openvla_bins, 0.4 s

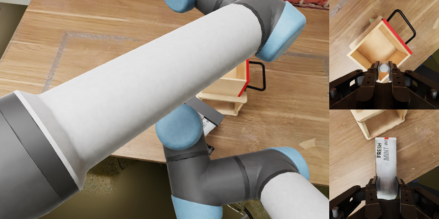R 74 82 659, 18 20 96, 79 55 -27, 33. L 159 -145 616, 14 53 84, 62 61 -49, 17. Camera 745, -1 -42 -91

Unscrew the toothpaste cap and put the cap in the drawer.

128 128 128 128 128 128 0 132 129 131 128 127 130 1
